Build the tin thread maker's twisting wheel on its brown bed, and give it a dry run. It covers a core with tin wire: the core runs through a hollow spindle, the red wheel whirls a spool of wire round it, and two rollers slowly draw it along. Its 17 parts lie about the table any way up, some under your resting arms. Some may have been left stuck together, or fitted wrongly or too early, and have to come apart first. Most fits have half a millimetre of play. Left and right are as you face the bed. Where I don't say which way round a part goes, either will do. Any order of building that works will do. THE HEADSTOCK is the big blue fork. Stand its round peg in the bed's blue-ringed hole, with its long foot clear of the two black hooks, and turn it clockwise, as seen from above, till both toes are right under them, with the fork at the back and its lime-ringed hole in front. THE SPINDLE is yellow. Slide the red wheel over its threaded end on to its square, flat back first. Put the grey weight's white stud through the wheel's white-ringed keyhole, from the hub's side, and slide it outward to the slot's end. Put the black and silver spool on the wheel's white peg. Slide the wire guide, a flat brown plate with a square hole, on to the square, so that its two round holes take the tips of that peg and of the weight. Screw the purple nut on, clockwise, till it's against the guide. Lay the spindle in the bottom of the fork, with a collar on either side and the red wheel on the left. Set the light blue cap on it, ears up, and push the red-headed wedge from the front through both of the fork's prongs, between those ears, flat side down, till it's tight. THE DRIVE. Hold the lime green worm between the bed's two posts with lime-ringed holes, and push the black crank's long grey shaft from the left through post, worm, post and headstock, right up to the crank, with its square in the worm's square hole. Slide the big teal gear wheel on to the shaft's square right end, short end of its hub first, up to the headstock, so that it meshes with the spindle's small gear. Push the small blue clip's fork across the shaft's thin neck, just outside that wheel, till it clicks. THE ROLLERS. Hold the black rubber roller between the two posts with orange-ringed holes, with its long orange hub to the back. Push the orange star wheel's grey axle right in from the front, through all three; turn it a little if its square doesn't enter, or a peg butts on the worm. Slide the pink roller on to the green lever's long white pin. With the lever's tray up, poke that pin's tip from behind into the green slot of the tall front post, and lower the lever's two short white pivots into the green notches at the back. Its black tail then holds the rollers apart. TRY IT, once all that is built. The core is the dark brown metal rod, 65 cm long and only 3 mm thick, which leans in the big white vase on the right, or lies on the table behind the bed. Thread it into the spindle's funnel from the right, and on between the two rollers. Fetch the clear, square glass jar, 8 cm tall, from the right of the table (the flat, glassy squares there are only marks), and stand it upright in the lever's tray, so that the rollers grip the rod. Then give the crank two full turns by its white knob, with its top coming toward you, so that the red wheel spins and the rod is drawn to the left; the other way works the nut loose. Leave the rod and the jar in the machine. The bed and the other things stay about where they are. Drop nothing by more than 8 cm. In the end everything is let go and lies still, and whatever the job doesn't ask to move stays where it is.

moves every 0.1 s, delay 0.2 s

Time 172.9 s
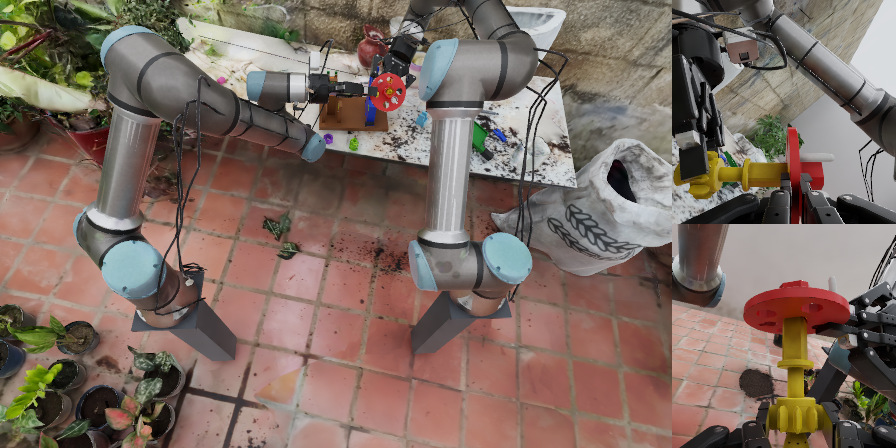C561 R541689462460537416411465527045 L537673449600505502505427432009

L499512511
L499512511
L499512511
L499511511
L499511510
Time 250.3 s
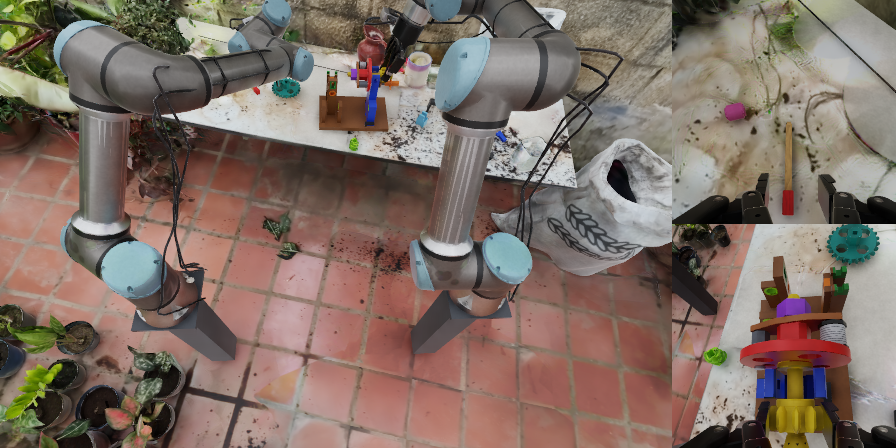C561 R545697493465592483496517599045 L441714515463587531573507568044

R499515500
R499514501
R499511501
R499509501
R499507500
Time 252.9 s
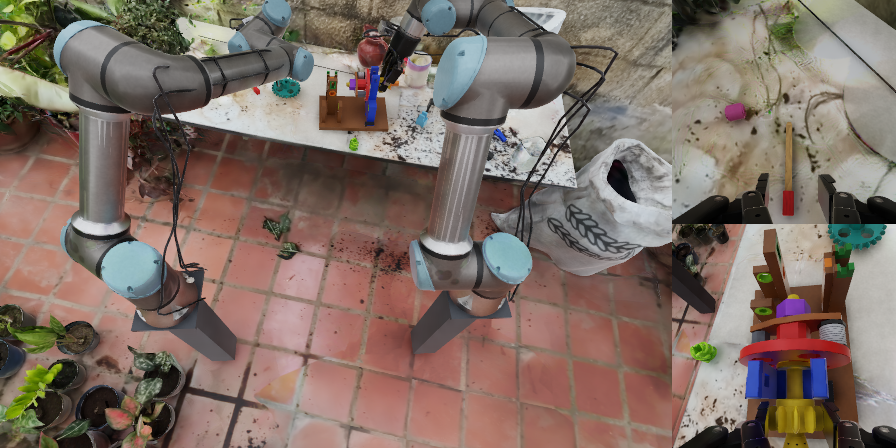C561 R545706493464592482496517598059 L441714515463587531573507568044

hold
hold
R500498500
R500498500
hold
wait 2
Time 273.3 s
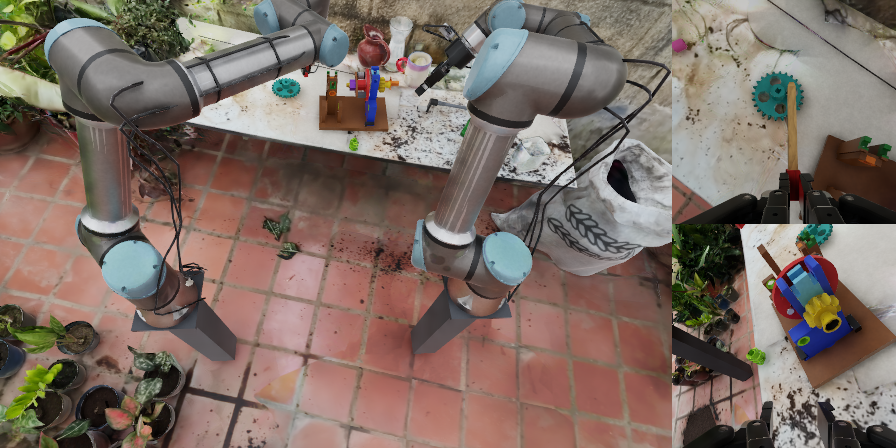C561 R571697477436574478531551581039 L492687484487596525593503537011

L582493452499516500490
L582498452498517500490
L582502452498517500490
L581508452498518500490
L581513452498520500490
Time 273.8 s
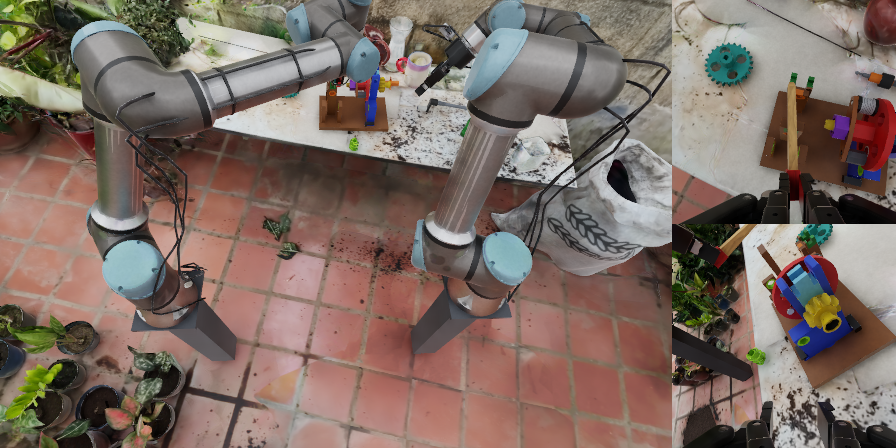C561 R571697477436574478531551581039 L516685470492596525598503521011

L570518462499516500490
L560522471499512500490
L542521488500507500490
L526519502500504500490
L515513507
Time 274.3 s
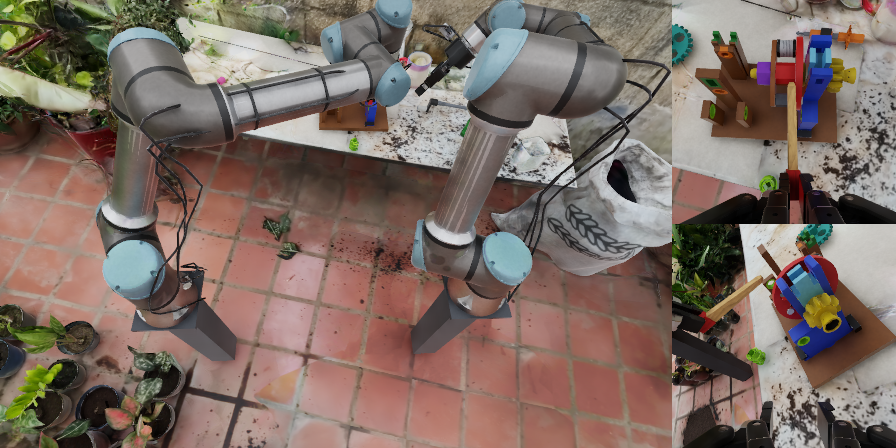C561 R571697477436574478531551581039 L537690459495597525600503505011

L508507507
L504503505
L502500503
L501499501
hold
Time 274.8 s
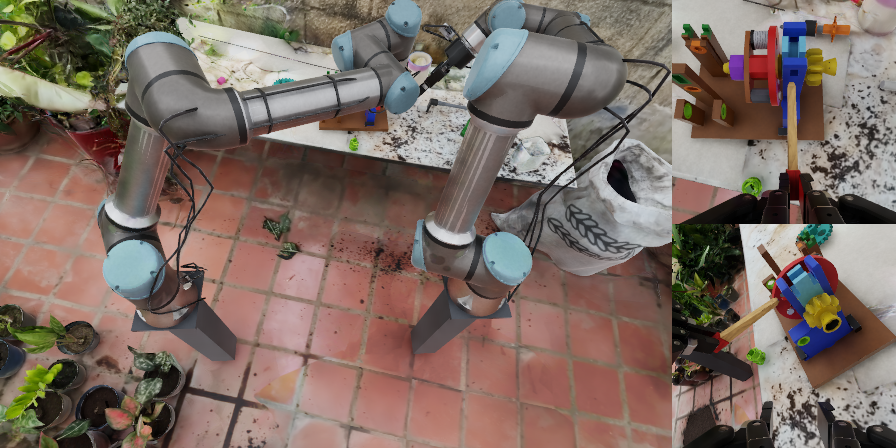C561 R571697477436574478531551581039 L541693460496597525600504503011

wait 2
L501498503499500499490
L501497506498501497490
L501498507498501497490
L500499507
L500500506
L500500506
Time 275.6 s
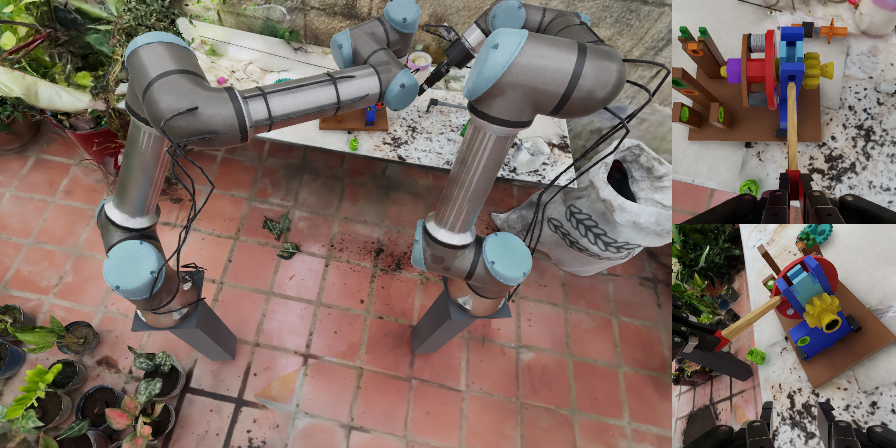C561 R571697477436574478531551581039 L541693462498597523600501503011

L500501507
L499501509
L499501510
L499501511
L499501510
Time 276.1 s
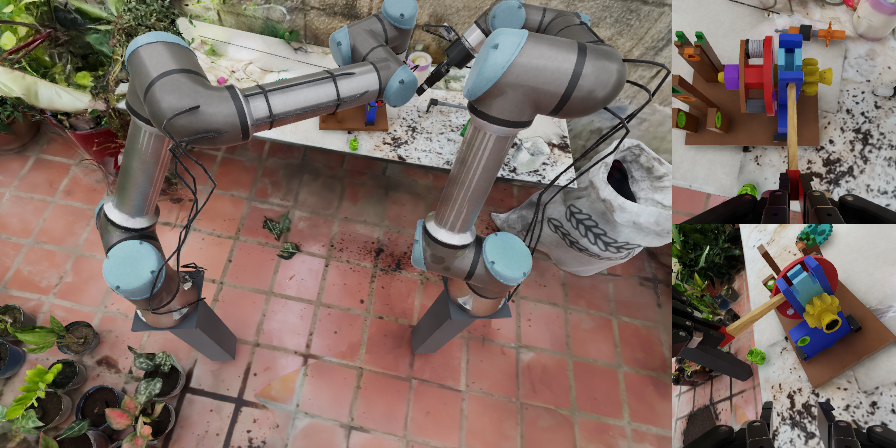C561 R571697477436574478531551581039 L541692464499597523600500502011

L499501508
L499501507
L499502505
L499502508
L499502510
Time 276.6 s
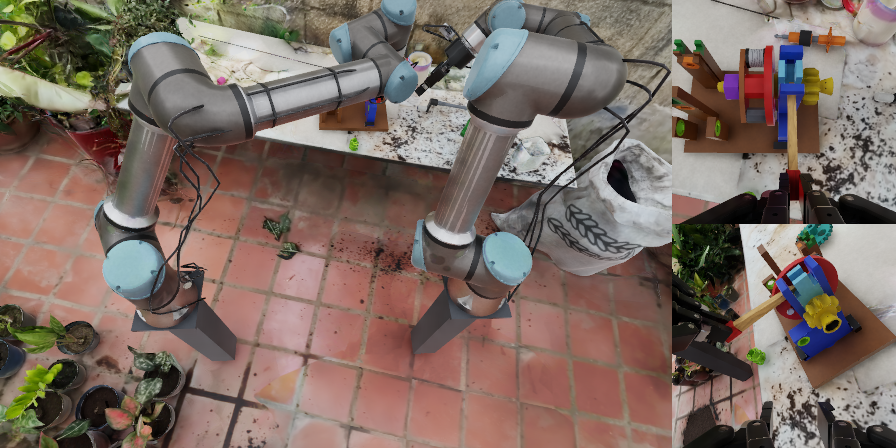C561 R571697477436574478531551581039 L541692467499597523600500502011

L499502513
L499502514
L499501511
L499501510
L499501508
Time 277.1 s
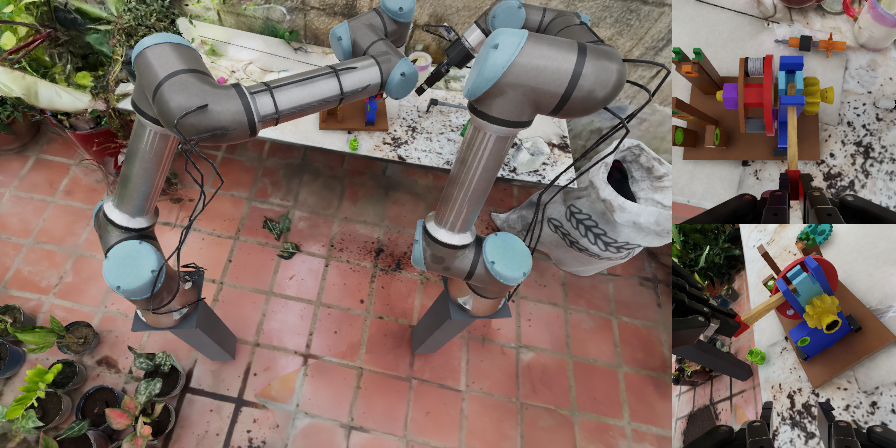C561 R571697477436574478531551581039 L541693470499597523600500502011

L499501507
L499502506
L499502506
L499502506
L499501508
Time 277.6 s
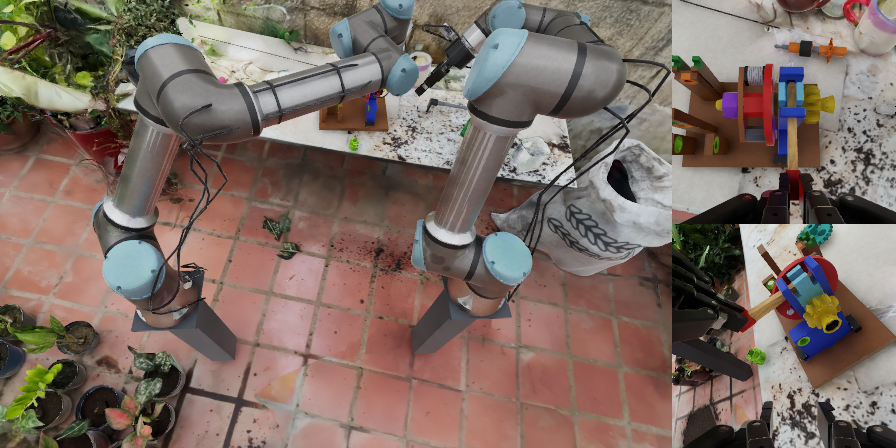C561 R571697477436574478531551581039 L541693472499597523600500502011

L499501511
L499501509
L499502511
L499502512
L499502510
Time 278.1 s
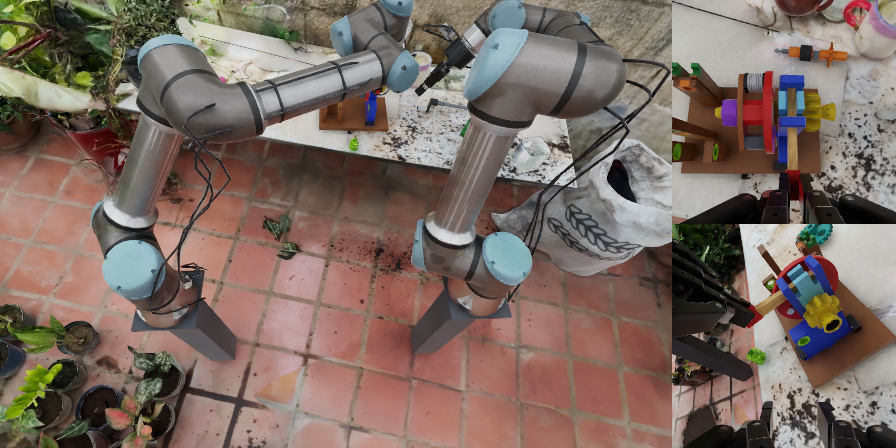C561 R571697477436574478531551581039 L541693475499597523600500502011

L499501508
L499501506
L499501505
L499501505
L499501505
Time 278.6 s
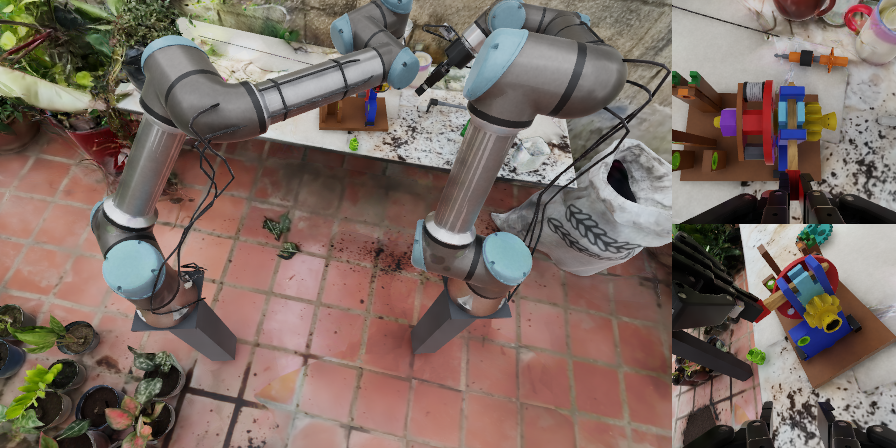C561 R571697477436574478531551581039 L541693478499597523600500502011

L499501505
L499500505
L499500506
L499500505
L499500504
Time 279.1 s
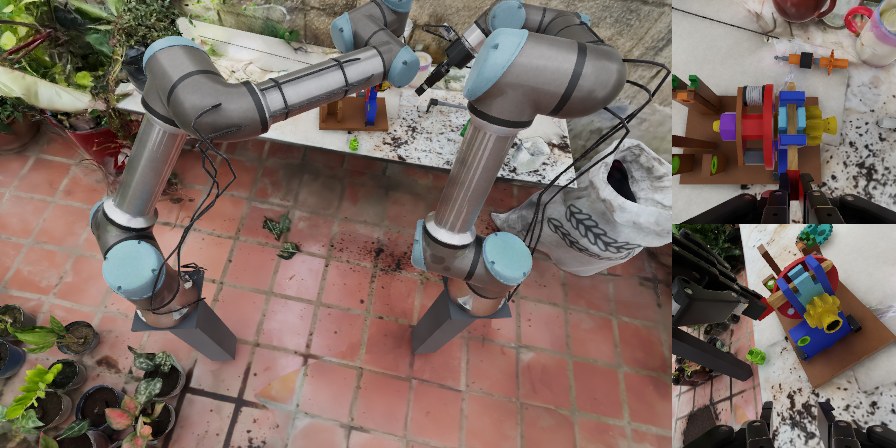C561 R571697477436574478531551581039 L541693479499597523600500502011

L499501503
L499501502
L499501501
L499501501
L499501501
L499501501
L499501501501500501514
L499501501501500501514
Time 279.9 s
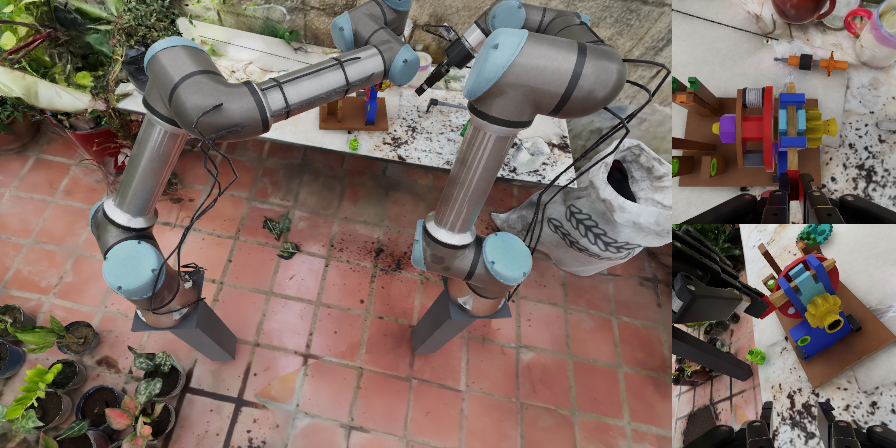C561 R571697477436574478531551581039 L541693480499597523600500502011

L499501501501500501514
L499501501500500501514
hold
hold
hold
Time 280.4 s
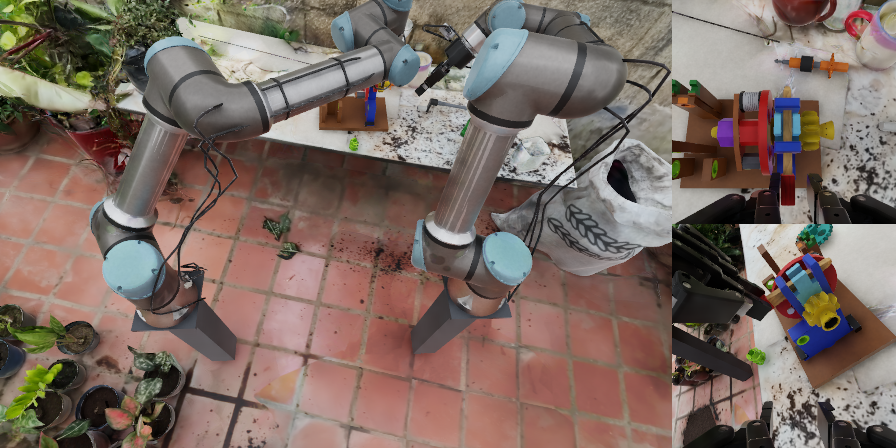C561 R571697477436574478531551581039 L541693480499597524600501502025

hold
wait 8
R511490485504498500500 L500493499
R522479471508497499500 L500486497
R541475467518494498500 L500471493
R556474468527491498500 L500458490
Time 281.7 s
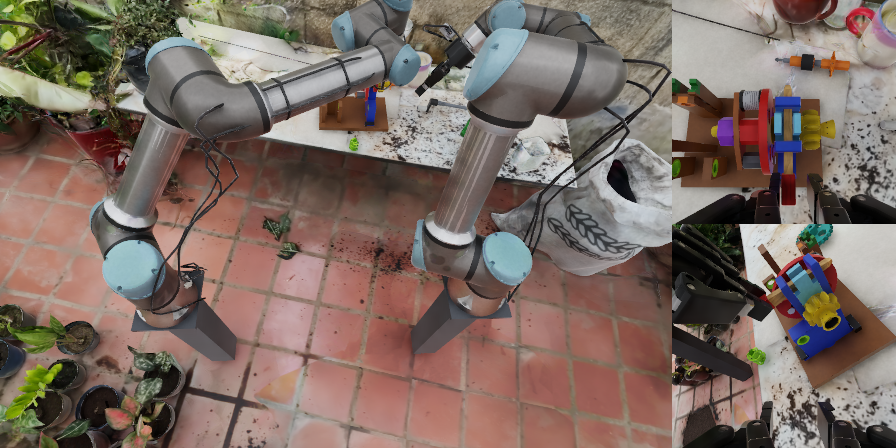C561 R572696475436574479530549582039 L541693480498597523600501502025

R569484482533489497500 L501461490
R577493496537488497500 L501470493
R577507513536488497500 L500481495
R576518525535488497500 L500489497
R569529536533489497500 L500493498
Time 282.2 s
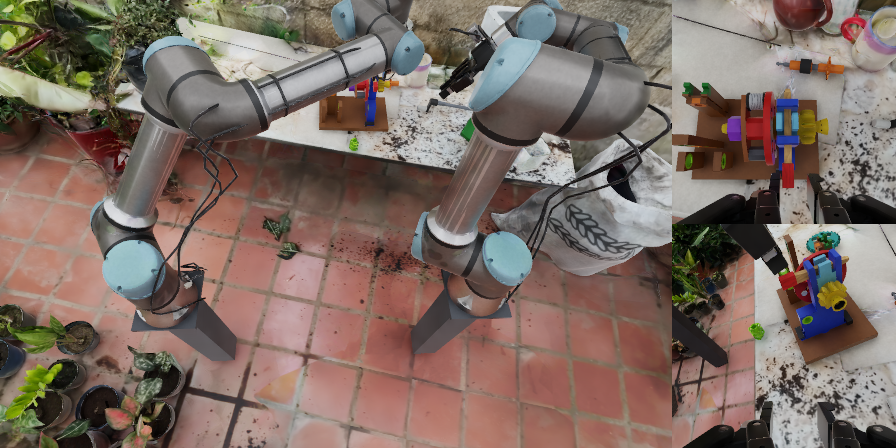C561 R590691470439579496522522595039 L541684478498597523600502502025

R562537543531490497500 L500495499
R553547548528491497500 L500496499
R545553552526492498500 L500498500
R536559553519494498500
R529563554513496499500
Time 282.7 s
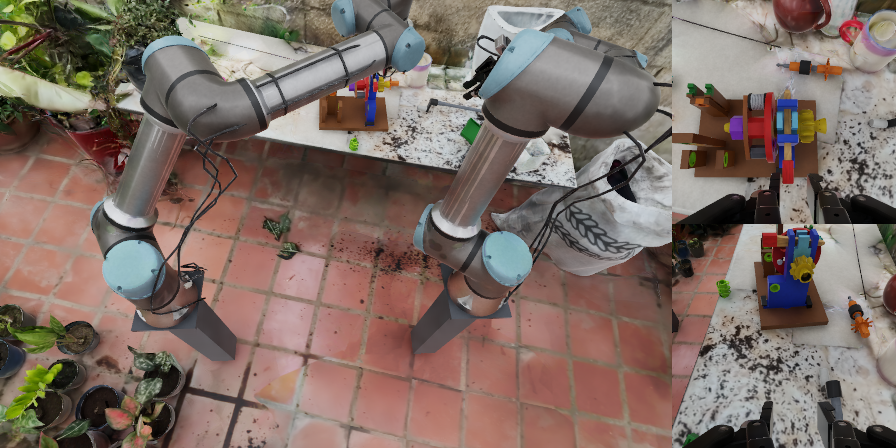C561 R609701482440579516511489599039 L541682477498597523600501502025

R519550541508497499500
R512534528504499500500
R506520516
R502510508
R501505504
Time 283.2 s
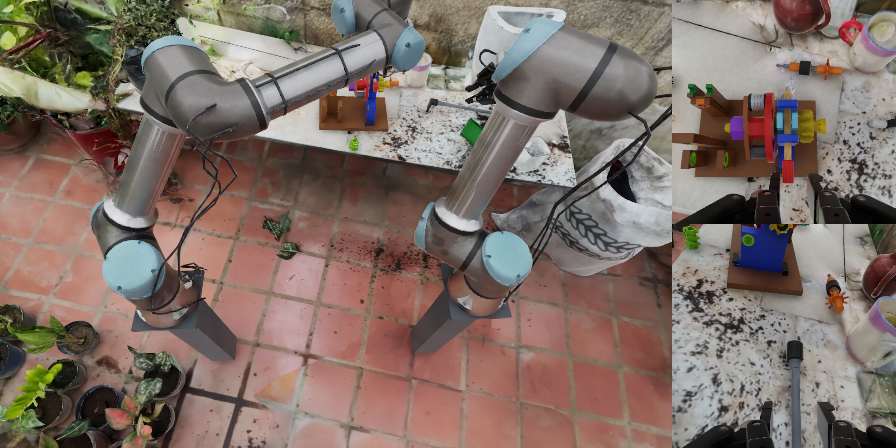C561 R616715495440577523508478597039 L541682477498597523600501502025

R500503502
hold
hold
hold
hold
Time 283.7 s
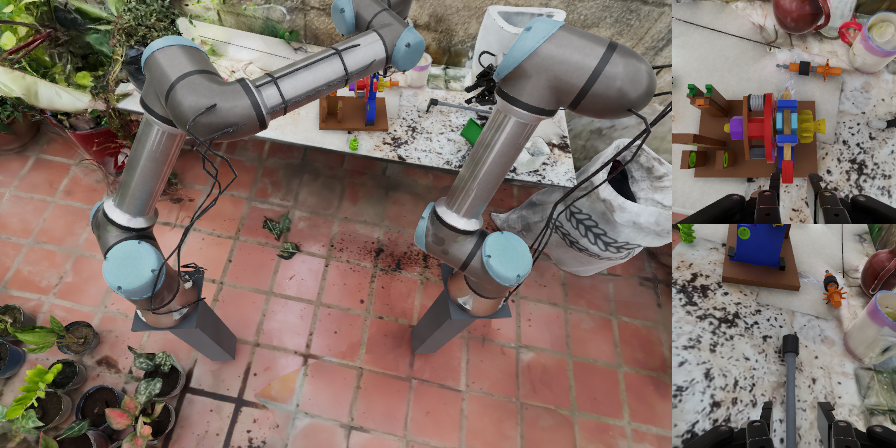C561 R617717496440577523508477597039 L541682477498597523600501502025

hold
R494509502500500500493
R487518504501500501493
R482526506501500501493
R478531507
R478531507
R478530507
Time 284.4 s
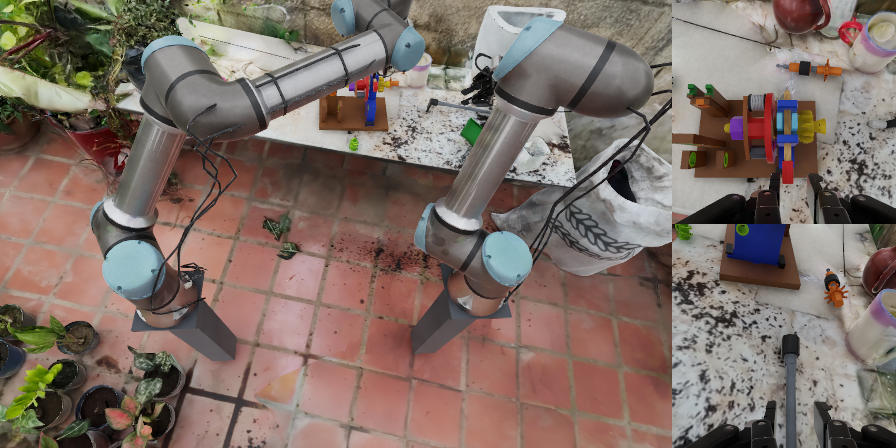C561 R614721497440576523508477597033 L541682478498597523600501502025

R482524506
R486519505
R491512503
R494508502
R497504501500500501467
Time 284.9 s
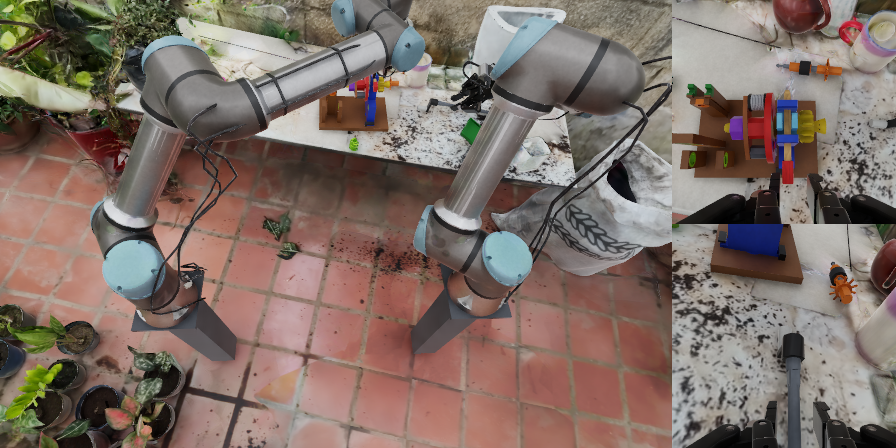C561 R608728499440576524508477597033 L541682478498597523600501502025

R498503500500500501467
R499502500500500501467
hold
R500501499500500500480
R500501499500500500489
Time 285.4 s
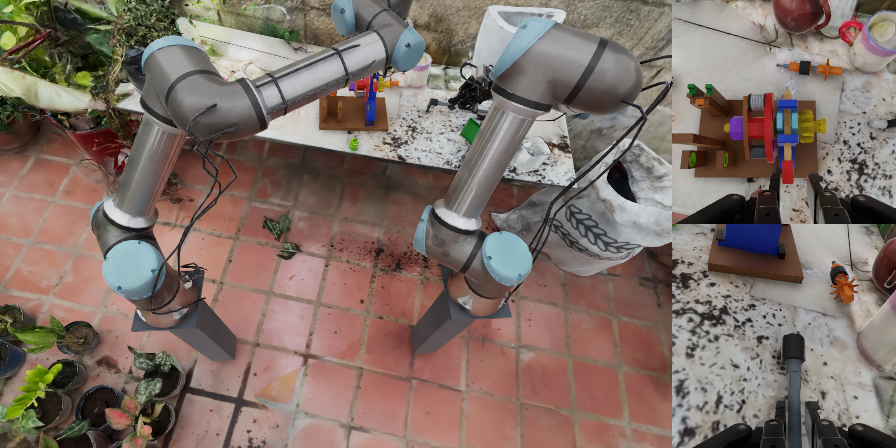C561 R607729499439576524508477597011 L541683477498597523600501502025

R501500499500500500489
R501500499500500500489
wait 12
R501488499 L489496492498514498515
R501476499 L478492484496529496515
R497458490 L468488477496542494515
R494441482 L461484472496551492515
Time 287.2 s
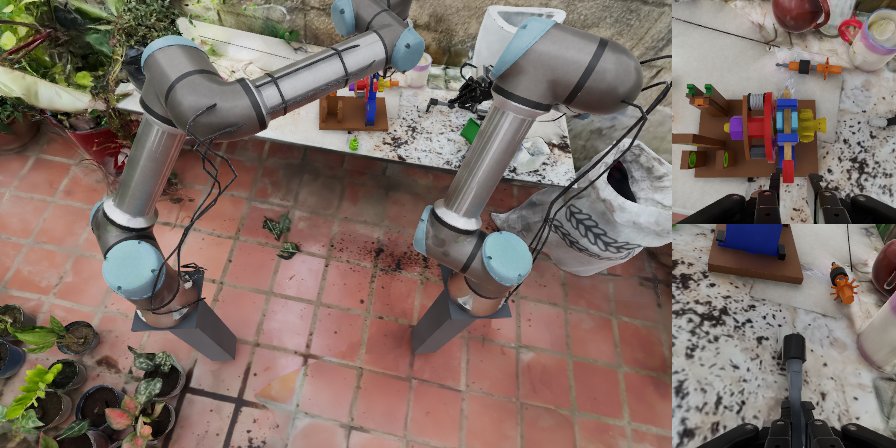C561 R607729499439575523508477597011 L540683477500598522600501497025

R487432471499499499490 L458484469498556491500
R481428463 L456483468501558490500
R472428456497496499490 L456483468504559489500
R466430452496494498490 L456483468507559487500
R457434450494492498490 L456484468510559486500
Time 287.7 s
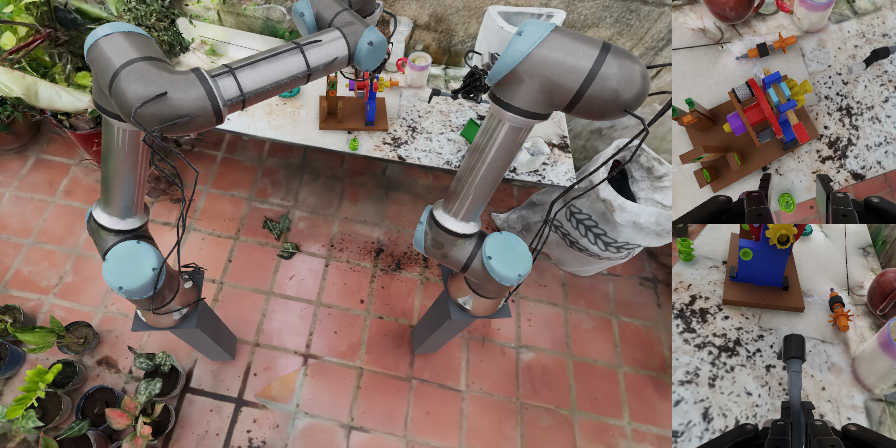C561 R604710492439576522508478597011 L528678468518597514583492445040

R452437449493490498490 L456484468513558485500
R445442450493490498490 L467487476511544489500
R440446450493489498490 L477491483508530492500
R434453452492489498490 L487494490505517495500
R430458453492489498490 L493497495502508498500
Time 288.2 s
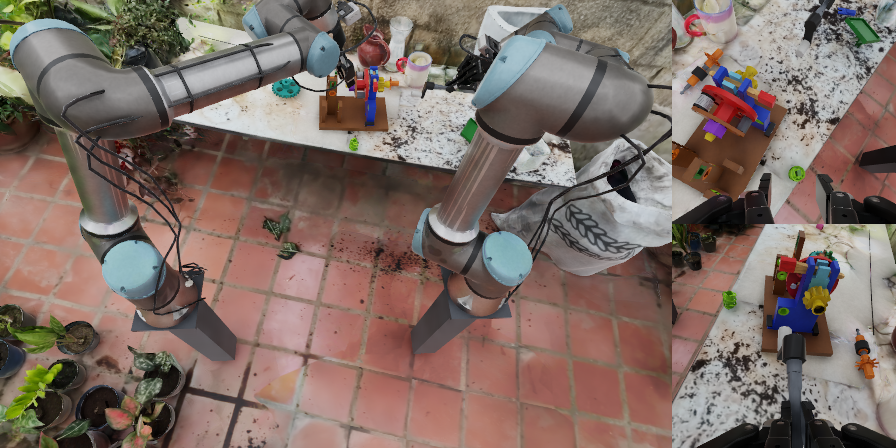C561 R590692477438578512499484599011 L516674459537593507539492408040

R426465456492488497490 L497498498501504499500
R422471459491488497490 L498498499
R418479464491487497490
R415485468491486497490
R413494477490485497490
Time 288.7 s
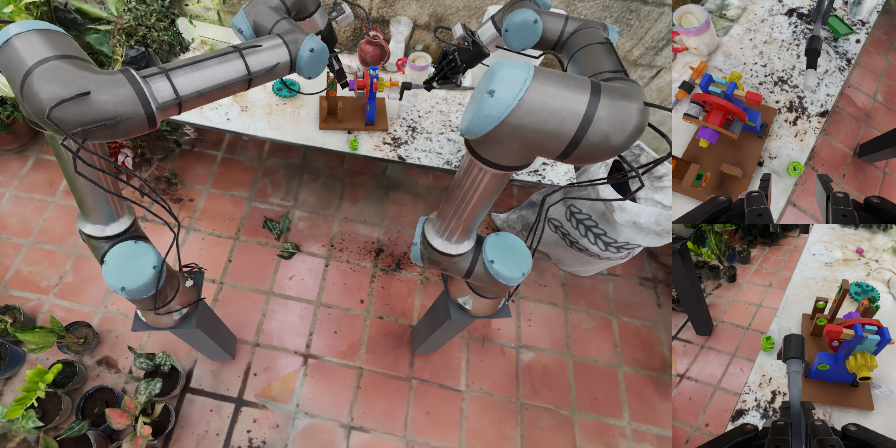C561 R568682464440580497486493599011 L514673458539592506532493406040

R411501485489484497490
R416513502490486497490
R421522517491488498490
R443520518494492498490
R462516515496495499490
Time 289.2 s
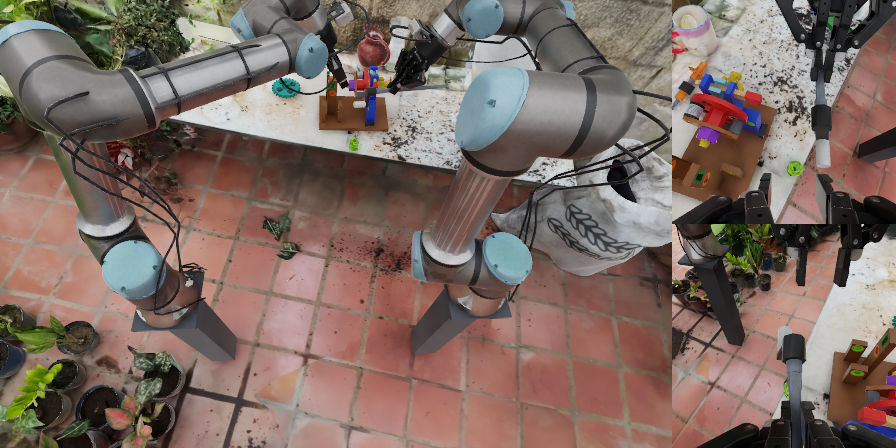C561 R542682460444580480471504596011 L514673458539592506532493406040

R479509510498498499490
R489504505
R495501503
R498500501
hold
